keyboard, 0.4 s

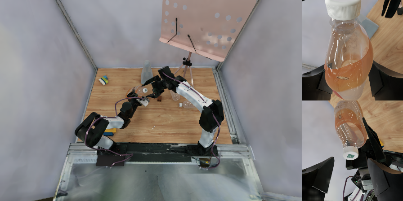R -53 725 487, -69 67 27, 39 66 -65, 68. L -125 803 512, 38 5 93, 60 75 -28, 58. Camera 964, -3 87 49, 100 3 0

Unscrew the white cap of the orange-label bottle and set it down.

R> f1 L> x40
